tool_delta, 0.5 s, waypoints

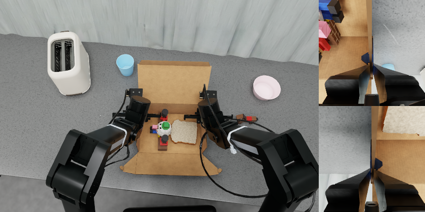R 182 862 353, 1 77 64, -100 -1 2, 5. L -72 861 358, 2 78 63, -100 0 2, 5. Camera 956, 1 92 40, 100 -1 0

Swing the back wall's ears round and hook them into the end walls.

R453509535499499499495 L456509532499498498495
